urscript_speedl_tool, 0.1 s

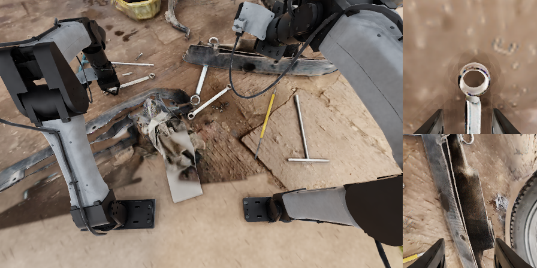R 171 338 395, -4 73 68, 29 -64 71, 41. L -345 582 394, -12 99 -9, -44 3 90, 40. Camera 598, 2 94 33, 100 -2 0

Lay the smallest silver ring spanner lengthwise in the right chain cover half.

speedl(in_tool([0.000, 0.000, 0.000, 0.00, 0.00, 0.00]), a=5) # right
rq_move(145) # right
speedl(in_tool([-0.001, -0.004, 0.008, 0.00, 0.00, 0.00]), a=5) # left
rq_move(152) # left
